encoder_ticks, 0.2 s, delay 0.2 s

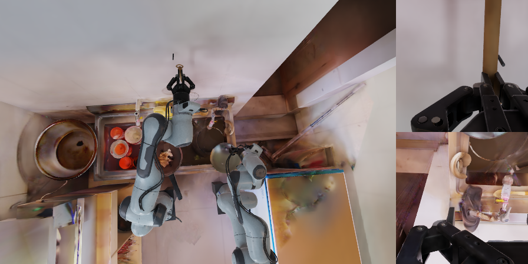R joints -3 -63 -7 -161 -2 127 -9, 347 -317 379, 46 1 -89, -2 100 1, 87. L joints 26 0 -47 -87 76 162 -78, 690 2 769, 100 -6 -2, 6 100 -1, 10. Camera 267 -11 1568, 16 -5 -99, -11 -99 3
2011,1336,1972,213,2020,3487,1947,87,2343,2045,1513,1055,2917,3893,1157,10

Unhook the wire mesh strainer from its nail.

2011,1347,1979,232,2023,3475,1956,87,2327,1977,1485,1006,2981,3874,1057,0
